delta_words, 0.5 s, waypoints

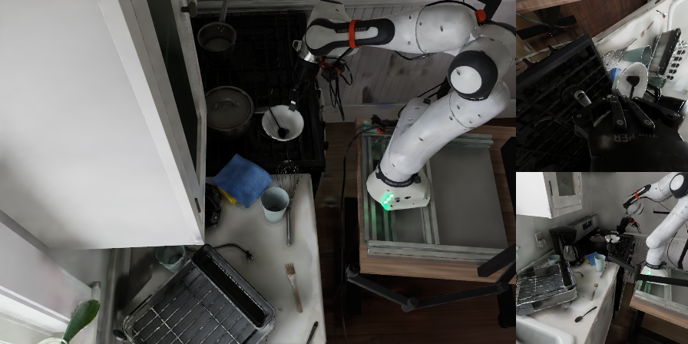R 110 1196 884, -28 84 -46, -40 -54 -74, 4. Camera 1418, 0 88 47, 100 0 0

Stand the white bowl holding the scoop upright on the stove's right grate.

R left 2 down 17 away 221 cw 36 tipright 2 close 4
